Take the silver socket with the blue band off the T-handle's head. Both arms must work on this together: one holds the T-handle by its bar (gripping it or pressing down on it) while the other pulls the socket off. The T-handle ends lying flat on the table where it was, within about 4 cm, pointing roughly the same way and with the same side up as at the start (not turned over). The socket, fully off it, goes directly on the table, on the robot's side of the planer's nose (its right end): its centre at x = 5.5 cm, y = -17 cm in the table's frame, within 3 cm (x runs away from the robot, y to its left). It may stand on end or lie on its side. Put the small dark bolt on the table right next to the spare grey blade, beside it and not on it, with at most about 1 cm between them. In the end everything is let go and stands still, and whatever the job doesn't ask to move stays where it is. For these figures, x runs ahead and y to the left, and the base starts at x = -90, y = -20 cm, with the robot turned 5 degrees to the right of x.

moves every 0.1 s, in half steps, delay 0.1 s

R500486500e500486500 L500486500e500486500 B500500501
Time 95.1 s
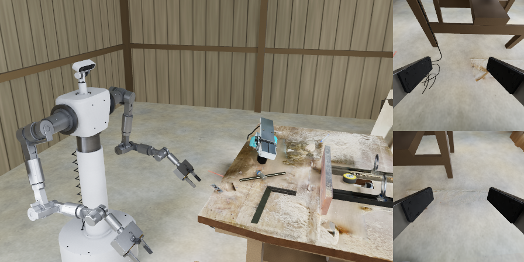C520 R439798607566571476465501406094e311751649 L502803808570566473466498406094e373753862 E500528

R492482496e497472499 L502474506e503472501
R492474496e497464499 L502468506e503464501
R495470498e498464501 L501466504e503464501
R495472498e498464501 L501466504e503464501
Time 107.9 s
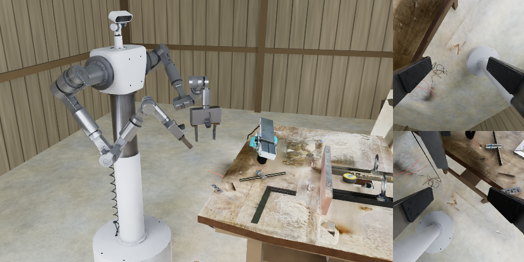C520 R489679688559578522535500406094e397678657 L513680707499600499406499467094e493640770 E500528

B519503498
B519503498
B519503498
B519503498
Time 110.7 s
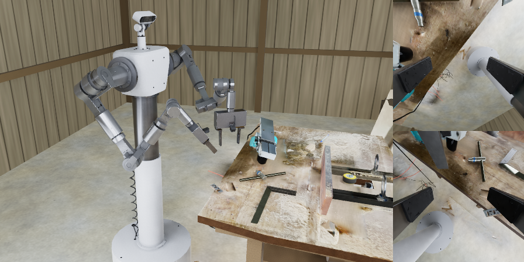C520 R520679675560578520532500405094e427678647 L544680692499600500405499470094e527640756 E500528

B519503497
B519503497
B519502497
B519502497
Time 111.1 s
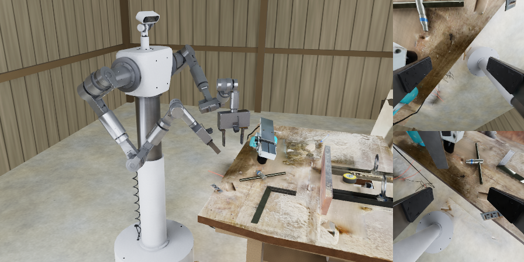C520 R525679672560578520531500405094e432678645 L549680690499600500405499470094e532640754 E500528

B519502498
B519503498
B519503498
B519503497
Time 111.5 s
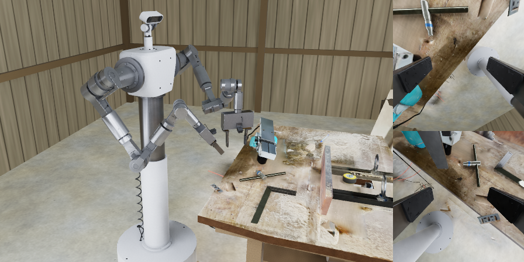C520 R529679670560578520531500405094e436678643 L553680688499600500404499471094e536640752 E500528

B519503497
B519502497
B519502498
B519502498
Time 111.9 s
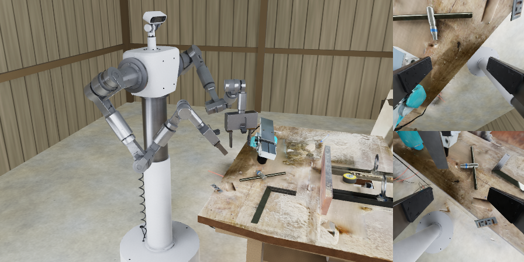C520 R534679668560578519531500405094e440678642 L558680686499600500404499471094e541640750 E500528

B519502498
B519502497
B519503497
B519503497
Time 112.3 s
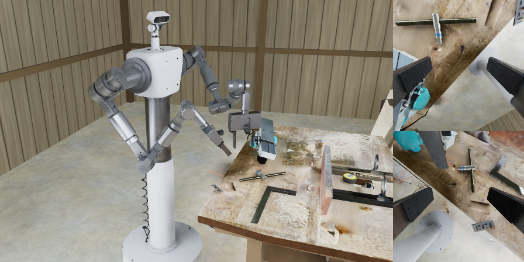C520 R539679666560578519530500405094e445678640 L563680683499600500404499471094e546640747 E500528

B518503498
B518502498
B518502498
B519502497
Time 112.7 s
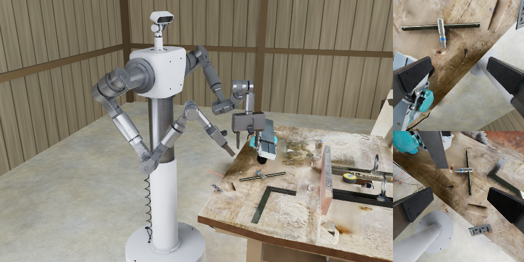C520 R542679664560578519530500405094e448678638 L567680681499600500404499472094e550640745 E500528

B519502497
B519502497
B519502498
B519502498
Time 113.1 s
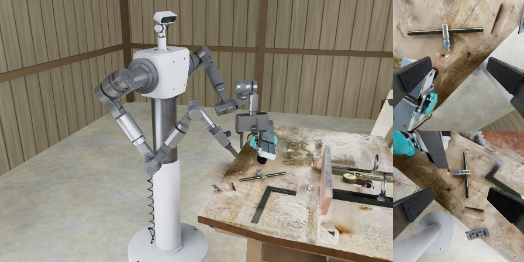C520 R547679662560578518529500404094e453678637 L571680679499600500404499472094e555640743 E500528

B519502498
B519502497
B519502497
B519502497
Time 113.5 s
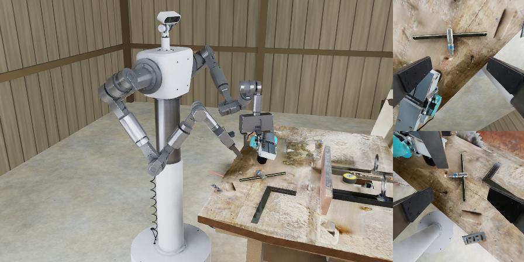C520 R551679660560578518529500404094e457678635 L575680677499600500404499473094e560640741 E500528

B519502498
B514502498
B509501499
hold
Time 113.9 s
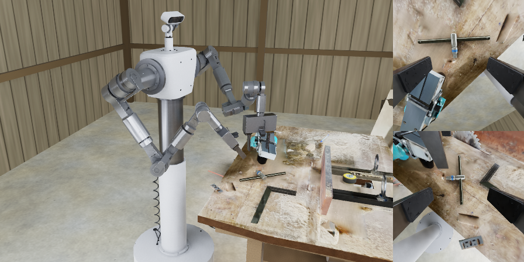C520 R555679658560578518529500404094e461678634 L580680675499600500404499473094e564640739 E500528

hold
hold
hold
E500588
E500588
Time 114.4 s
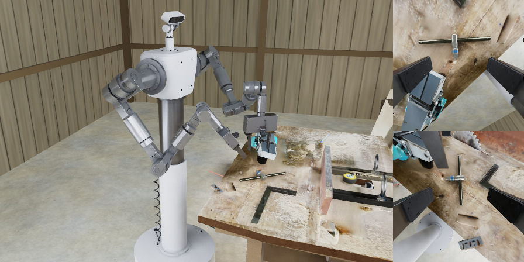C520 R556679658560578518529500404094e461678633 L580680675499600500404499473094e565640739 E500530

E500546
E500509
hold
hold
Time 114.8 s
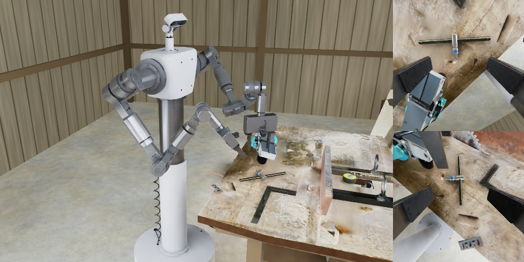C520 R556679658560578518529500404094e461678633 L580680675499600500404499473094e565640739 E500546

R508512503501500497493 L501512502503498501493
R513528504503500496493 L503526501505498502493
R525558505503498492478 L508554503511498503480e523488510
R535580507504496487480 L513576503513496504482e530482510
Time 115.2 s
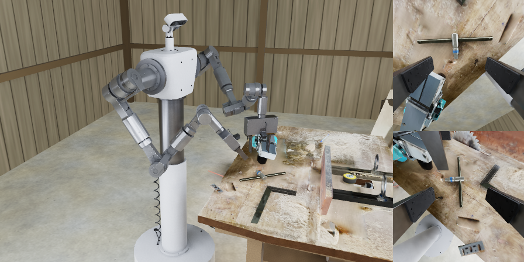C520 R560684658564575519529500404075e456680633 L580686674498600503404499472077e566639739 E500546

R536590509504494487474 L517582507515494503476
R538590508504496487480 L513580504513494504481
R528566506503498489485 L508560503511496503486
R515544503504498494490 L504538500508498503491e512474492
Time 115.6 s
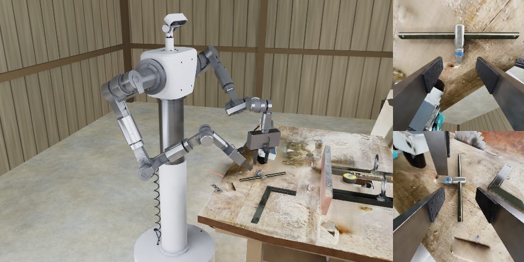C520 R567702660569568523532500405046e444684631 L584703676495599514405499467050e568636739 E500546

R508520503 L504516498e515480499
R503504501 L504502500
hold
hold
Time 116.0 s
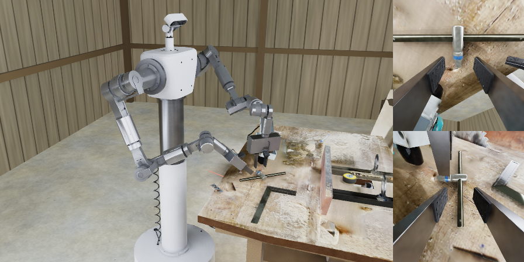C520 R568704660570567524532501405042e442685631 L583704675494599515405499468047e569634738 E500546

hold
R502514499 L500514504
R503528501 L500530509
R503540501 L497542513
R504544500 L497548513
R502534499 L498538510
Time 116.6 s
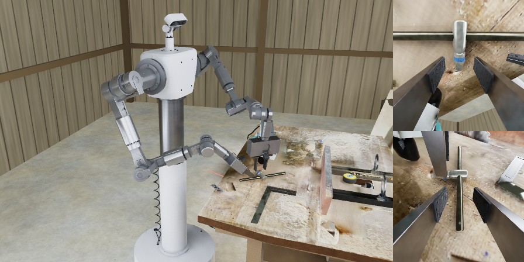C520 R569709660571566524532500405042e440685631 L583710676494599514405499468047e568637739 E500546

R500522500 L499526507
R500516500 L497520504
R500516500 L499518503
R500508500 L499510503e505500506
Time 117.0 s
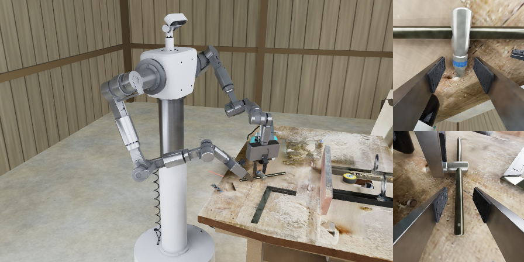C520 R570714660571566524532500405042e439685630 L583716677494599514405499468047e568639741 E500546

Le507496505
hold
hold
hold
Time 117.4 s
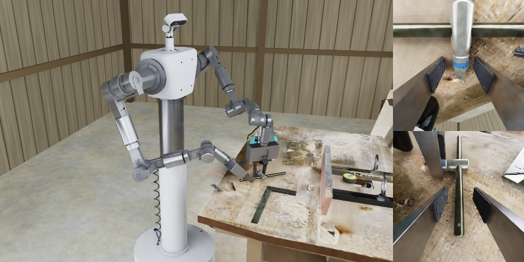C520 R569715660571567524532501405042e439685630 L583717678494599515405499468047e568639741 E500546

R501500502500498500460 L500500500500500500460
R500500500500500500460 L500500500500500500460
R500500500500500500477 L500500500500500500472
R500500500500500500487 L500500500500500500479
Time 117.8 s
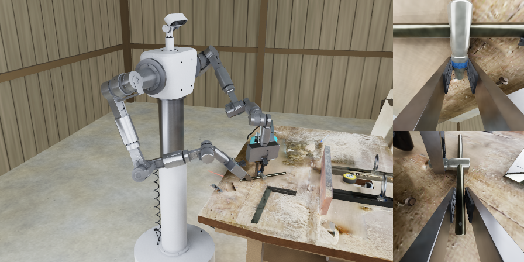C520 R569716661570567525533501406014e439685630 L583717678494599515405499468022e568639741 E500546

R500500500500500500486 L500500500500500500479
R500498500500500500486 L499500498500500500479
R501498497 L499498503
R502500495 L498498505
R503500492 L497500508
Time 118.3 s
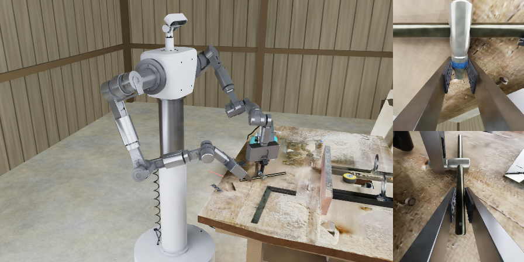C520 R569716661570567525533501406014e439685630 L583717678494599514405499468022e568640742 E500546

R503500492 L497500508
R501500493 L497500508
R503500492 L497500508
R502502490 L498500510
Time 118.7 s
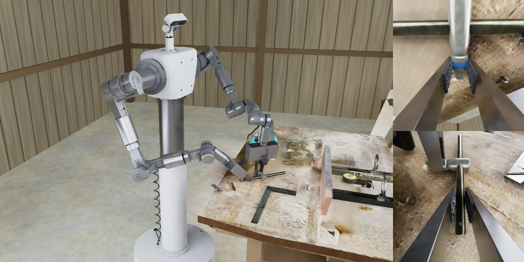C520 R569716660570567526534501406014e439685629 L582717679494599514405499468022e569641743 E500546

R503500492 L499500507
R503500492 L499498507
R503500492 L497498508
R502500495 L498500505
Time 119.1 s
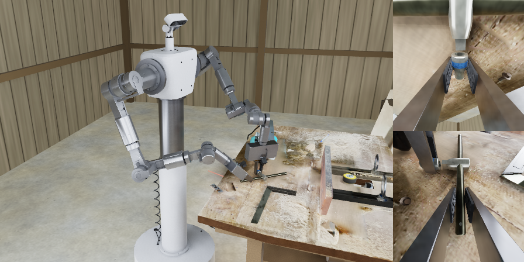C520 R570716658570566525534501406014e439685628 L582717681494599514405499468022e569642745 E500546

hold
hold
hold
R499500498500500500524 L500484500
R499498498500500500524 L500470500
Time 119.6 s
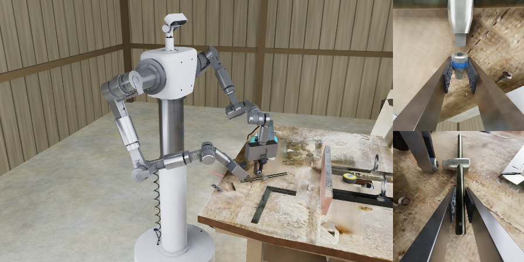C520 R570716658570566525533501406018e440685628 L582717682494599515405499468022e569643745 E500546

R500486500500500500514 L498468501
R501474502 L496472502498498501490
R496460493 L481474516497482499490
R492452484 L468476530499468498490
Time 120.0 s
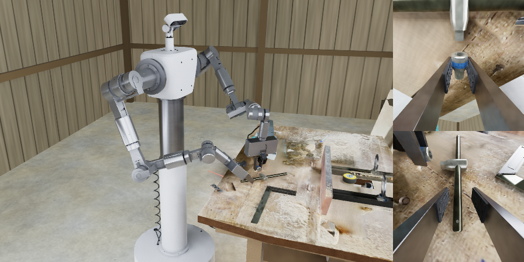C520 R570712656570567525533501406038e441685629 L580710683494599513407500462022e569645747 E500546

R492464484505518509500 L458484540499460498490
R492478488511538517500 L453488544496456497490
R489480497516552523500 L449490549496456497490
R486484498517560529500 L445492551497456499490
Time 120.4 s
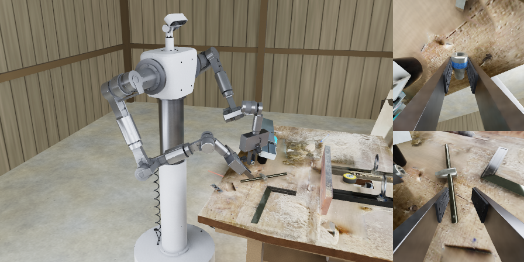C520 R568706653568572515513508401038e445683635 L572707690492599510421500438022e566654754 E500546

R483484502518562531500 L455502548497458499490e471548544
R478486505520562530500e562466563 L467512544497460499490e476542546
R476488506520562530500e565466538 L483518533499478498490
R476492501518562531500 L494520523
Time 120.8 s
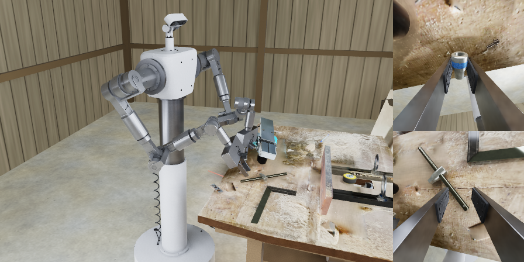C520 R563704652550587496457520412038e458676654 L563708701490599505444499417022e560664763 E500546

R479492507518562531500 L503530523
R481492507518562531500e574454516 L508538525
R483492506519562528500e575456493 L507534519
R485492501517562529500 L504524512
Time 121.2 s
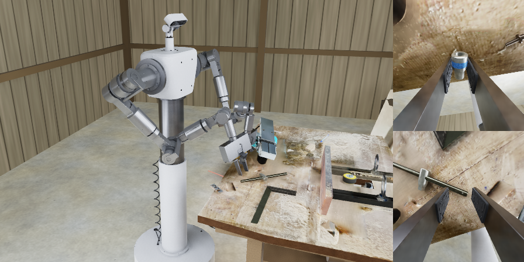C520 R559703653528596492422518441037e471668659 L564714704491599505445499417022e559667768 E500546

R485494501517558529500 L500518504
R487492505516554528500e560464464 L501516502
R489496501512538519500e541476465 L501508502
R495496498508524512500
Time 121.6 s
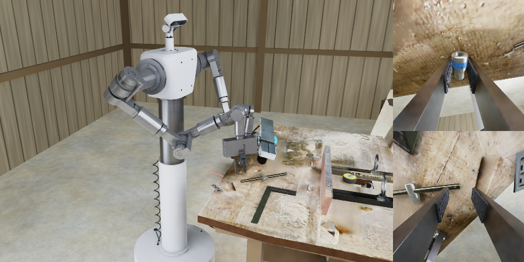C520 R556703654504600498402504482037e483660655 L565717705491599504444498417022e558669770 E500546

R497498499504512507500
hold
hold
hold
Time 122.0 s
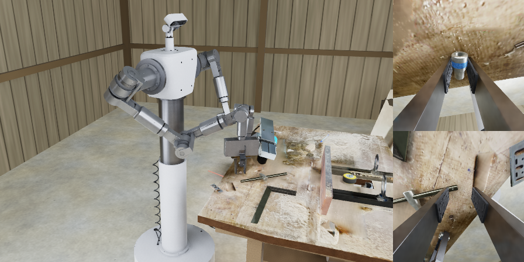C520 R555703653501600500401501489037e486658653 L565717705491599504444498417022e558669770 E500546

hold
L500500500500500500518
L500500500500500500518
L500500500500500500511
hold
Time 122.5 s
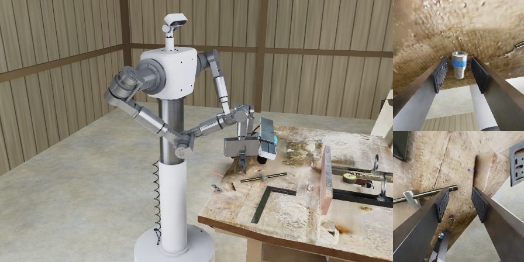C520 R555703653501600500401501489037e486658653 L565717705491599504444498417039e559668770 E500546

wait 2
R503500519 L500486500
R508502537 L500472500
R511502551 L492452511
R512502557 L486436521
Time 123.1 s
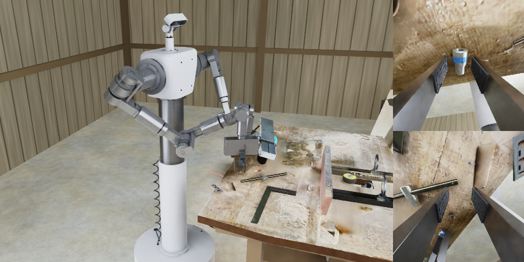C520 R555704659500600500401500489037e487657653 L564712706491599506443499418039e559668770 E500546

R513502559 L491420548496506497500
R513502559 L498412569495510494500
R513502559 L509420586494512492500
R514502558 L517430588496516493500e433512492
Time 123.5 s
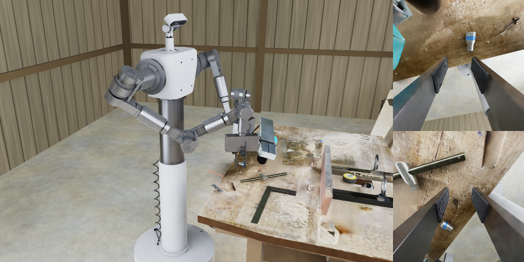C520 R557704671500600500401500489037e489655651 L563697717494600503440499420039e557668769 E500546

R509500531 L512460553496510493500e331522423
R506496524 L495478521495500498500
R503502519e512492485 L491488518
R506500524 L496484522503498501500
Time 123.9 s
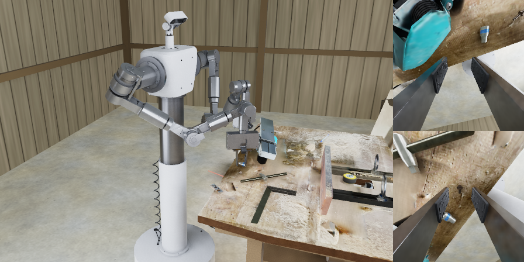C520 R559705680500600500401500488037e493650650 L567689728500600500434500425039e534670760 E500546

R506500515 L500488518497500499500
R504496503 L499492507
L496496502
Re503508494 L498496501e511504494
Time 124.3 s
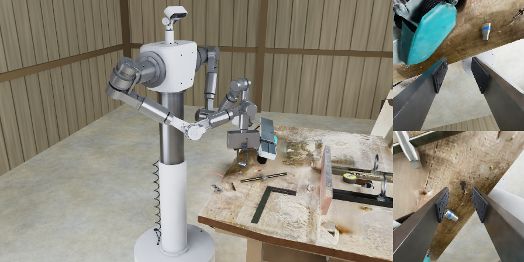C520 R561704682501600500401501488037e493644649 L567687730499600500434499425039e525665758 E500546

Re503516494 Le518510491
Re504518495 Le519512488
Re504522498 Le522516486
Re504522498 Le520516487
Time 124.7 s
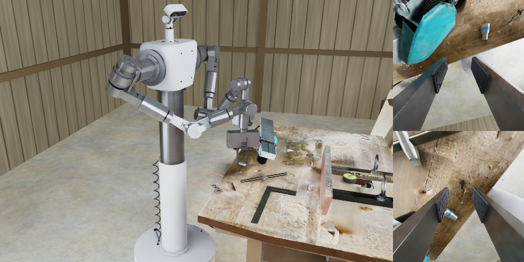C520 R560704682500600500401500487037e493643648 L567687730500600499434499425039e524664759 E500546

R497520495
R494534489
R494546488
R494550489
R496542493e494510480
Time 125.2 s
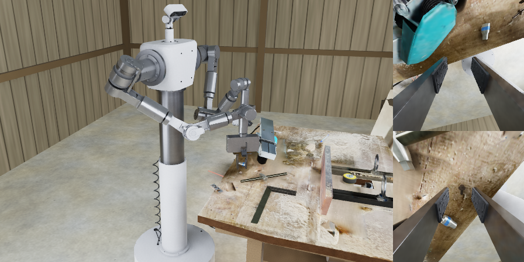C520 R560711680501600500401501488037e491645647 L567687730500600499434499425039e524664759 E500546

R499532498e499504480
R501524497
R500518500
R500510500
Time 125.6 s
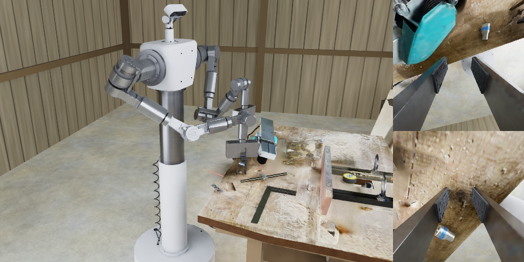C520 R559718680500600500401500488037e490646645 L567687730500600499434499425039e524664759 E500546

hold
hold
hold
R500500500500500500462
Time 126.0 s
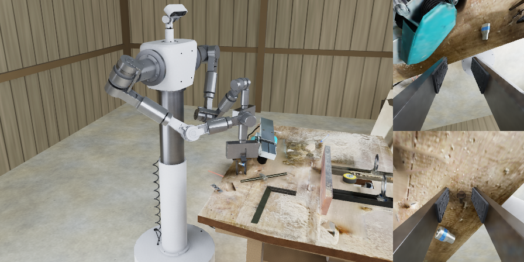C520 R560718680500600500401500488037e490646645 L567687730500600499434499425039e524664759 E500546

R500500500500500500462
R500500500500500500481
R500500500500500500486
R498500501500500500486
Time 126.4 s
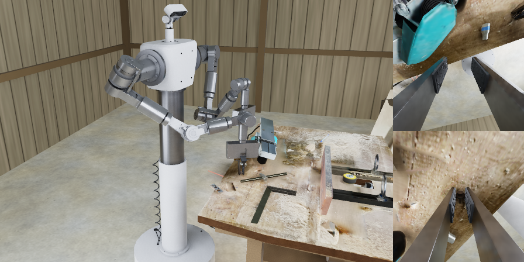C520 R560718680500600500401500488014e490646645 L567687730500600499434499425039e524664759 E500546

R500500500500500500486
R502488499
R502474499
R498460492
R495452482
R490460472500476500490
R485468467500452500490e505504444
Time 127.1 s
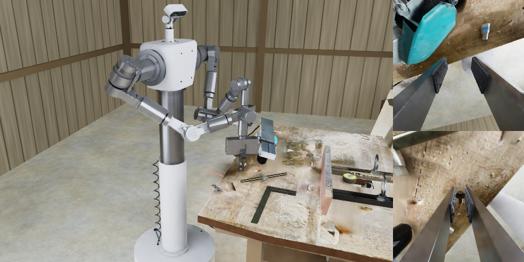C520 R558710677500600500402500480014e491647640 L567687730500600499434499425039e524664759 E500546

R478482453500438500490e500508426
R473492440500428500490
R473500439500428500490
R475504448500428500490
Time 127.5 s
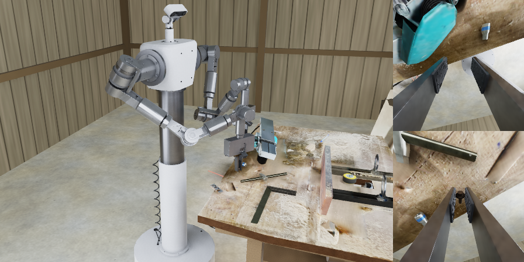C520 R553707666500600501425501434014e490648626 L567687731500600499434499425039e524664759 E500546

R477504451500426500490
R477502451500426500490
R479502450500428500490
R479504450500428500490e481504447
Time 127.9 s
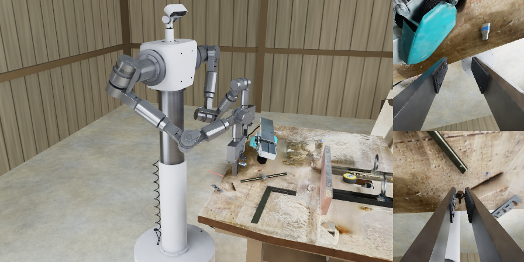C520 R549708658500600501466501406014e488649614 L567687731500600499434499425039e524664759 E500546

R477504451500428500490e479504450
R477502451500428500490
R478504453500432500490
R480502456500438500490
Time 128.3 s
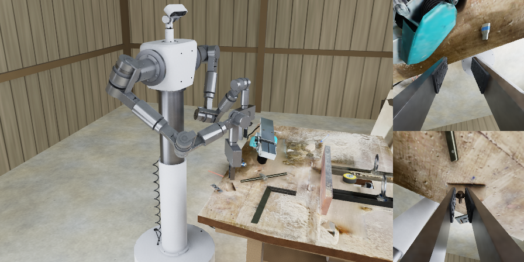C520 R544709648499600500521500402014e485649603 L567687731500600499434499425039e524664759 E500546

R486502469500456500490e481508481
R492500480500472500490e481514498
R494502492500488500490
hold
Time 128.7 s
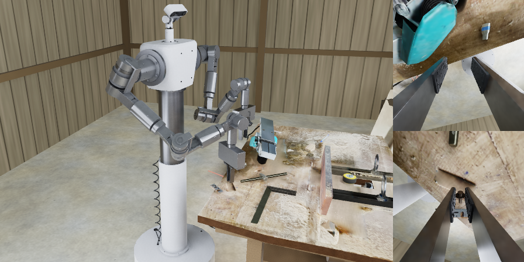C520 R542709642500600500549500413014e482649597 L567687731500600499434499425039e524664759 E500546

hold
hold
R485510492
R469520484
R466528482
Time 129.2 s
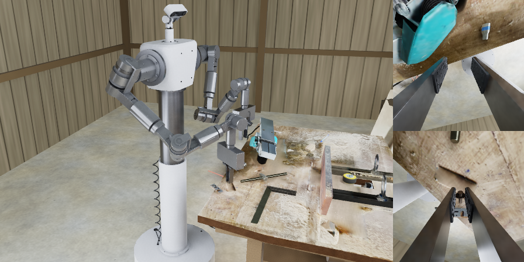C520 R539711640500600500550500413014e479651596 L567687731500600499434499425039e524664759 E500546

R468532482
R478528489
R487524493e479516507
R496518497e486514512
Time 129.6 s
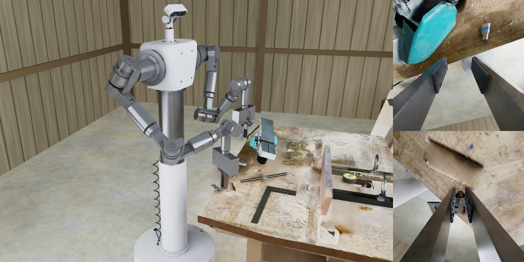C520 R534717637500600500550500413014e473654593 L567687731500600499434499425039e524664759 E500546

R497516499
R498508501
hold
hold
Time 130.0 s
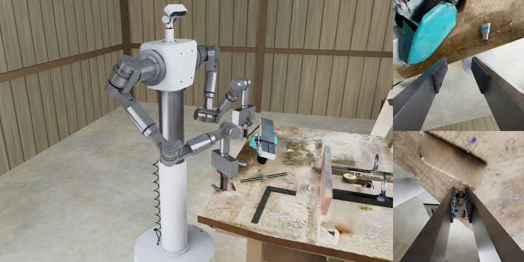C520 R534718637500600500549500413014e472655594 L567687731500600499434499425039e524664759 E500546

hold
R500500500500500500517
R500500500500500500517
R500500500500500500508
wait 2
